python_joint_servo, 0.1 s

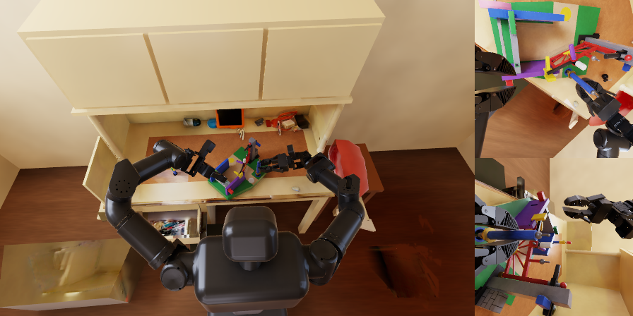R joints 104 -135 -77 -64 -74 -24 62, 529 -106 114, 1 97 -26, 100 -1 0, 17. L joints 50 137 46 -100 117 42 -26, 440 87 164, -3 -64 -76, -73 -51 46, 17. Camera -165 36 1249, 55 -2 -83, -5 -100 -1
right.servo_j([1.812, -2.356, -1.338, -1.121, -1.284, -0.411, 1.087])
right.gripper.move(0.017)
left.servo_j([0.880, 2.397, 0.797, -1.753, 2.036, 0.731, -0.452])
left.gripper.move(0.017)

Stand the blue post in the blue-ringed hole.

right.servo_j([1.828, -2.368, -1.338, -1.097, -1.284, -0.424, 1.094])
right.gripper.move(0.000)
